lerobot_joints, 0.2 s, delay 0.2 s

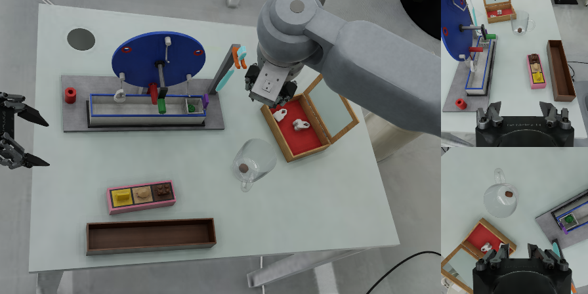R joints 25 66 -73 75 -13 8 -85, 589 -182 167, 15 -26 -95, 52 84 -15, 33. L joints 1 -26 47 -80 -34 9 69, 501 220 150, 3 -65 -76, -100 -4 -1, 72. Camera 161 195 880, 40 -33 -86, -13 -94 31
{"right_j1.pos": 25.5, "right_j2.pos": 66.3, "right_j3.pos": -73.5, "right_j4.pos": 75.0, "right_j5.pos": -13.5, "right_j6.pos": 8.2, "right_j7.pos": -84.7, "right_grip.pos": 32, "left_j1.pos": 1.4, "left_j2.pos": -26.5, "left_j3.pos": 47.3, "left_j4.pos": -79.9, "left_j5.pos": -33.8, "left_j6.pos": 9.4, "left_j7.pos": 68.6, "left_grip.pos": 70}

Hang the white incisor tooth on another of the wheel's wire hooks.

{"right_j1.pos": 22.0, "right_j2.pos": 59.1, "right_j3.pos": -72.9, "right_j4.pos": 58.1, "right_j5.pos": -2.4, "right_j6.pos": 15.5, "right_j7.pos": -78.3, "right_grip.pos": 33, "left_j1.pos": 1.4, "left_j2.pos": -26.5, "left_j3.pos": 47.3, "left_j4.pos": -79.9, "left_j5.pos": -33.8, "left_j6.pos": 9.4, "left_j7.pos": 68.6, "left_grip.pos": 70}
